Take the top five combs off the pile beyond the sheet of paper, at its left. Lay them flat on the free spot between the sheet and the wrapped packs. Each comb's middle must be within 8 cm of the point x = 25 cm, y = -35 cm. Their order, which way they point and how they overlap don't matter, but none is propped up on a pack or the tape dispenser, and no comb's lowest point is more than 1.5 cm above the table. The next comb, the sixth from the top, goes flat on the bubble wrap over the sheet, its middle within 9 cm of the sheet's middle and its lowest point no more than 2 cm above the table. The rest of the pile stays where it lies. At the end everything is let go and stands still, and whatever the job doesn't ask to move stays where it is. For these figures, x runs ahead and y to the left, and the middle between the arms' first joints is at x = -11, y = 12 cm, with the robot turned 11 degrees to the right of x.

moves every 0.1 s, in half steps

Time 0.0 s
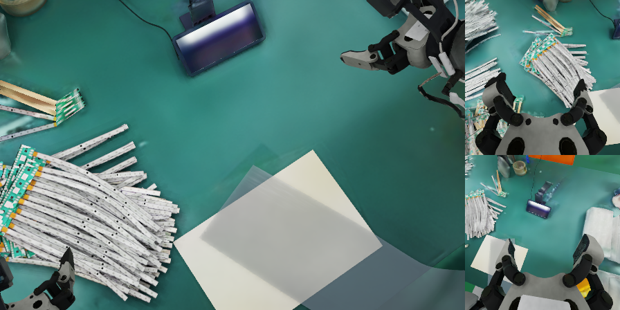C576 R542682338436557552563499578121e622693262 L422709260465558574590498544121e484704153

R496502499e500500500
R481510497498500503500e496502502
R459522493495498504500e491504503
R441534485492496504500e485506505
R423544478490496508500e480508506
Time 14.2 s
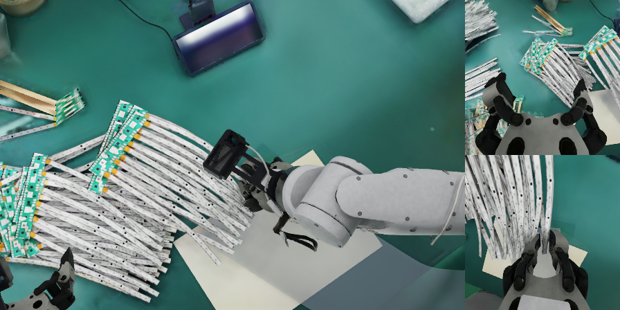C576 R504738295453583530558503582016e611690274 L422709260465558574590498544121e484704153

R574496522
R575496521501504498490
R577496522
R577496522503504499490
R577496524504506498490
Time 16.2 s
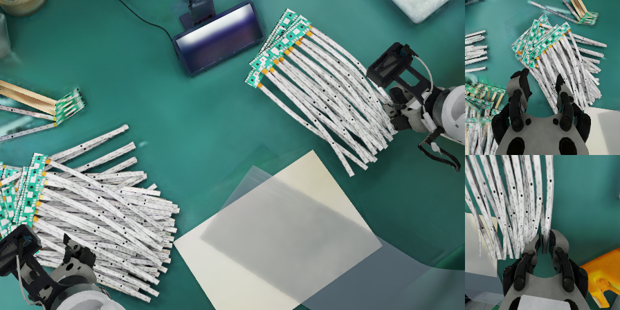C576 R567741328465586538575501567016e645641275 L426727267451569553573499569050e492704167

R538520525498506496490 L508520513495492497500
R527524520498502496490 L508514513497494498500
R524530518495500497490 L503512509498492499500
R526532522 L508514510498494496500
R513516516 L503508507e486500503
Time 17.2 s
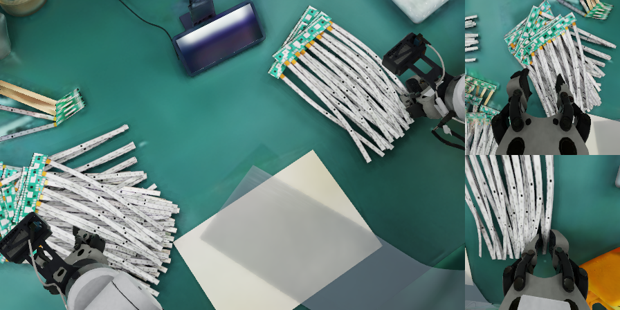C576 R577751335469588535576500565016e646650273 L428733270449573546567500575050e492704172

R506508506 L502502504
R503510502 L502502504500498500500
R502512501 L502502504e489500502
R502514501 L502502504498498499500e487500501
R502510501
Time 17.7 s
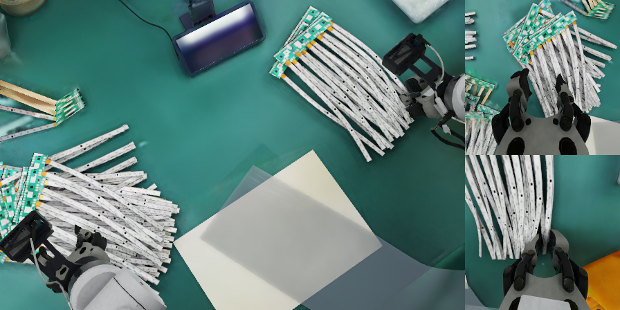C576 R578753336469588536576500565016e646653272 L429733271449573545565499576050e491704172

R500506500498502499515
R500502500498502499515
R502500501500500500513e499494504
R503502499e499492504
R504502498
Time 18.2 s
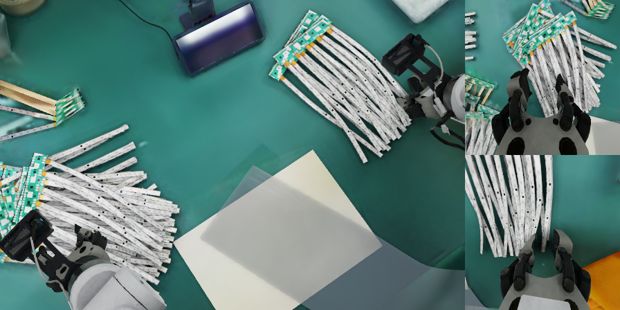C576 R577753336470589535576500565030e646653272 L429733271449573545565499576050e490704172

hold
hold
hold
hold
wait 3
R499488502 L496506502498494496500
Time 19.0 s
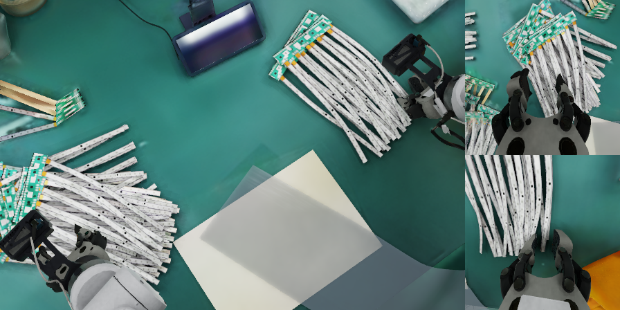C576 R578753336470589535576500565030e645651273 L429734271449574544565500576050e490704173

R499478502503500502500 L493512503496488492500
R501462503508500505540 L487520508492482487500
R504456498508500505540 L483526511489478483500
R507452497515498510540 L485526512490480482500
R507454497522498514528 L489526510490482482500
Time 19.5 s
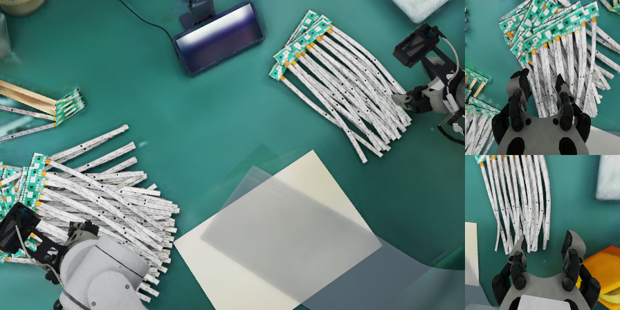C576 R576742338461580545577502564078e645635276 L426740272453583529552499586050e488701183

R513460492520498513516 L492522504493488486500e475490531
R510464492517498514506 L497516505495496489500e477494513
R505474496512498508500 L497510501
R504484498507498504500 L499510502
R498480499507500507500 L500514500499500497500
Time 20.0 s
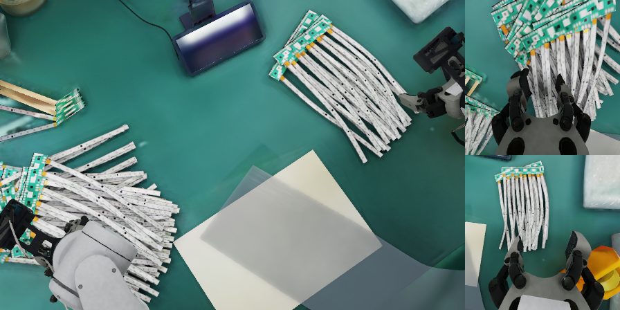C576 R577735337453570554576501565089e642624278 L425744273457587525549499587050e485700187

R501488498505500503500 L498510499499500497460
R499498497 L498504499499500497460
L498502499500500500463
L498500499500500500468
L500500500500500500468
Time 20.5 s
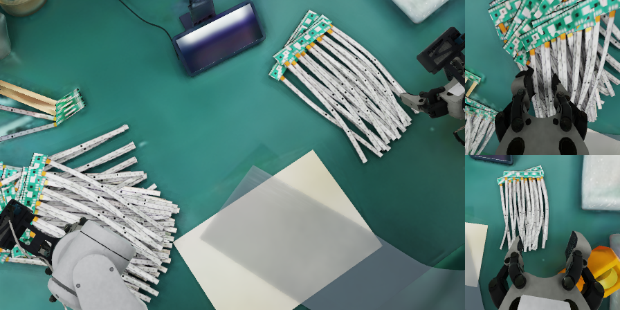C576 R577734337453569555576501565089e642622278 L425744273458588524549499587033e484700187

L500502500500500500468
L500494500
L500486500
L500484500502500501490
L499484502
L499486502502500504490
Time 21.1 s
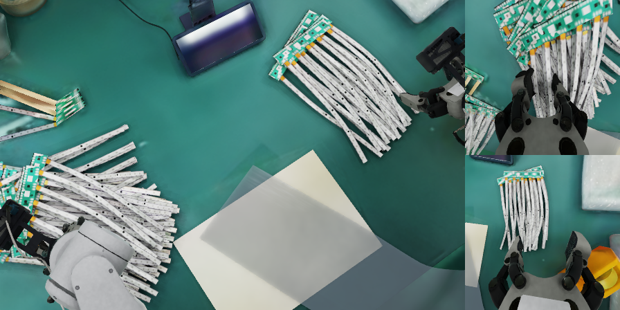C576 R577734337453569555576501565089e642623278 L425742273458587525549499587033e484700187

L500488500
L502488501
L502490501
L502494501
L499496502
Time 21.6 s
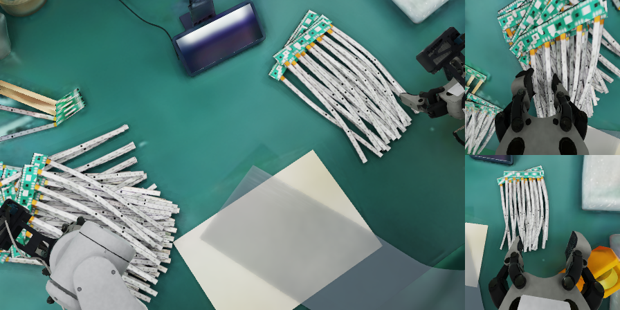C576 R577734337453569555576501565089e642623278 L425740273457587525549499587033e485700187

L500496500
hold
hold
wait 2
L512500503500508500490
L526500505500516500490
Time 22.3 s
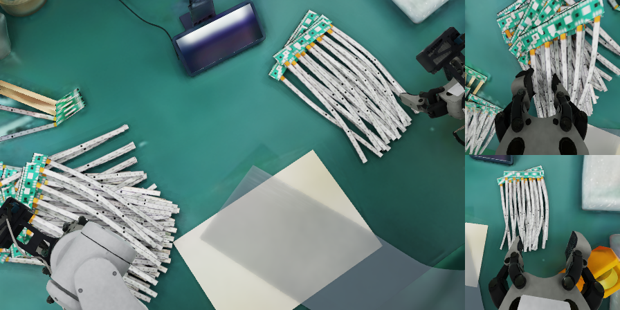C576 R577734337453569555576501565089e642623278 L427739273458586527552499586033e485700186

L546502506500526500490
L558504507500534500490
L564504508500538500490
L564504508500536500490
L564502508500536500490
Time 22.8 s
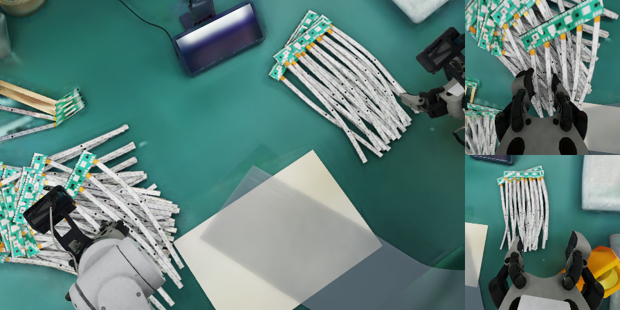C576 R577734337453569555576501565089e642623278 L441740276468587538575499566033e486702180

L565502507498538499490
L564502508498538499490
L564502508500536500490
L565502507500536500490
L567502508500538500490
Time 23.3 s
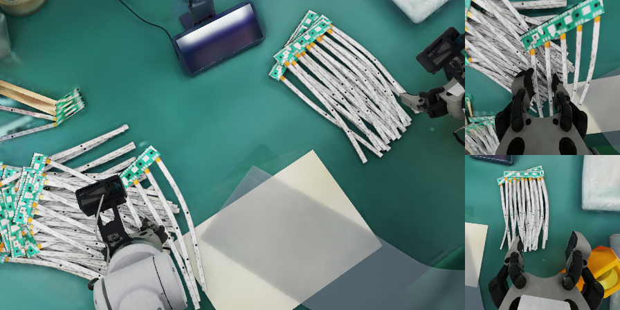C576 R577734337453569555576501565089e642623278 L458740278482587546593500537033e486703175

L566502510499538497490
L564502508499538497490
L562502507500536500490
L564500508500536500490
L564500511500538500490
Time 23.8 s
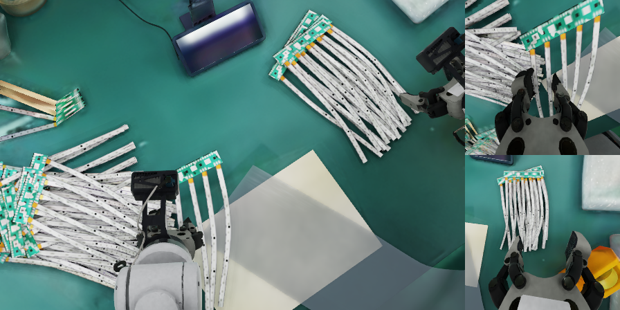C576 R577734337453569555576501565089e642623278 L474740280499587549600499503033e484703174

L562500512500538500490
L563500510498538499490
L564500508498536499490
L563500510500536500490
L566500510500538500490
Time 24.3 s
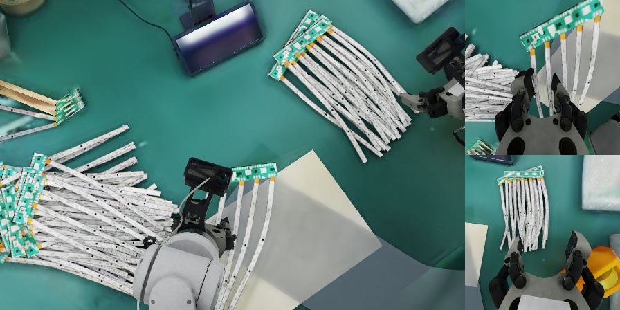C576 R577734337453569555576501565089e642623278 L491741282516588545595499470033e482703177

L564500511501538498490
L564498511501538498490e474490528
L558500510498536499490e467488531
L548502507499538502490
L547506509499530502490
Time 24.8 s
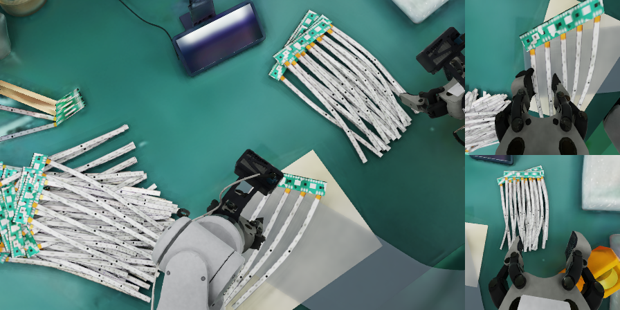C576 R577734337453569555576501565089e642623278 L505741284530588537580498440033e477700184

L549510509499522502490
L554516509497518501490e493488529
L547522509497512501490e490488527
L534520506498508503490
L522512503499506502490
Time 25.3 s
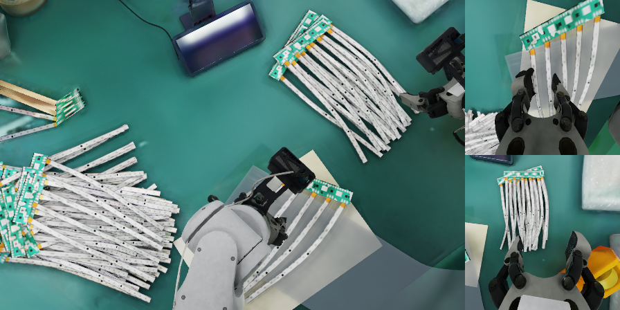C576 R577734337453569555576501565089e642623278 L516746285533589531572498431033e476698190

L521508504500506500490
L518512505499506502490
L518510505e490490519
L516508505497504501490e485490519
L509508504
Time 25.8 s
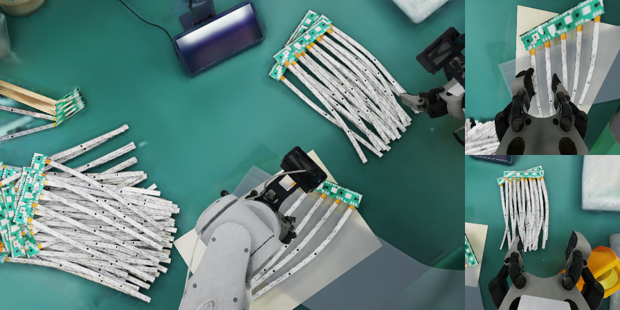C576 R577734337453569555576501565089e642623278 L519749286533590529570497428033e476697193

L508504503
L508504503
L505510503
L506512502e487494506
L506506502e487494506
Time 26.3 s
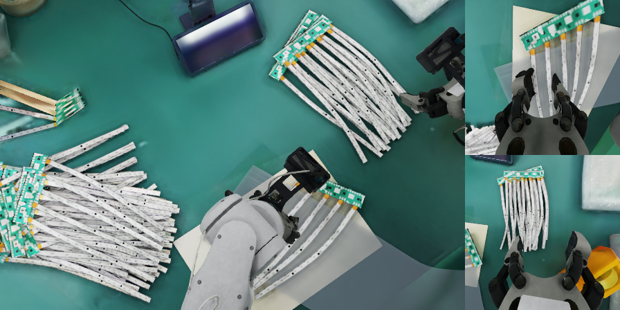C576 R577734337453569555576501565089e642623278 L521751286533590528570497428033e475696194

hold
hold
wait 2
L500498500500502500514
L500498500500502500511
L500500500500500500510
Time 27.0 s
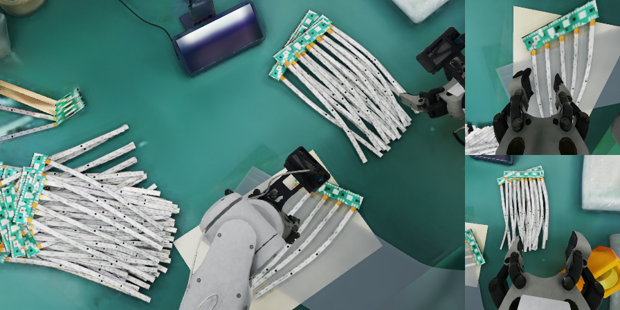C576 R577734337453569555576501565089e642623278 L521751286533590528569497428042e474696194

hold
hold
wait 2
L500490500501500498500
L500478500504500498500
L500462500506500494540
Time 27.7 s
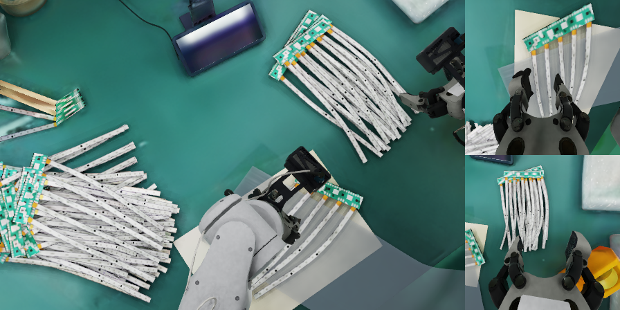C576 R577734337453569555576501565089e642623278 L521748286534589530569498427049e473696193

L500452500508500491540
L499448502515500484535
L501448503520500477516e464504464
L497452501520498477506e465504463
L494452501520498480500
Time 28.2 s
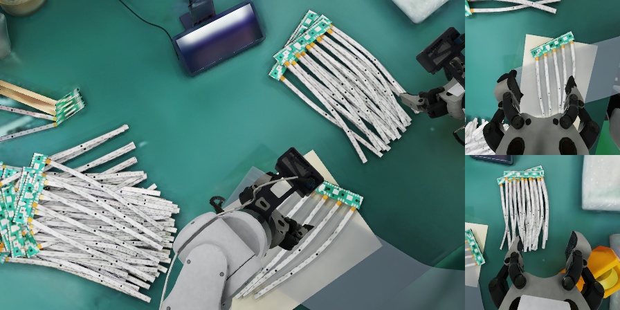C576 R577734337453569555576501565089e642623278 L521735287547577542569497427090e467697187

L500462500515500484500
L498474499510500488500
L500486500504500493500
L498496499
hold
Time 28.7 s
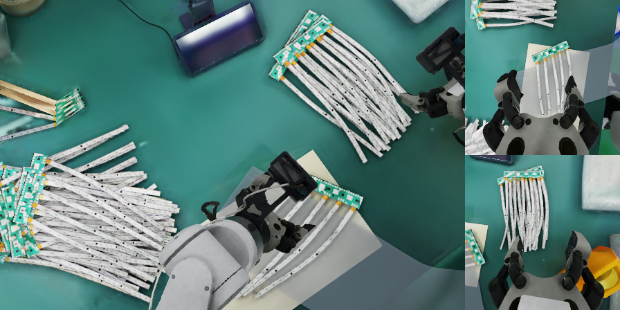C576 R577734337453569555576501565089e642623278 L521731286553571546568497427090e466698182

hold
hold
hold
hold
hold
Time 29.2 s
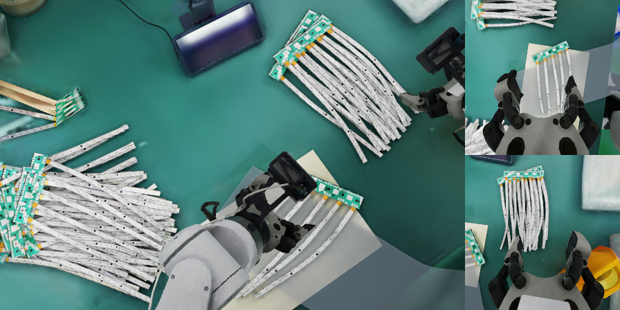C576 R577734337453569555576501565089e642623278 L521731286553571546568497427090e466698182

hold
hold
hold
hold
hold
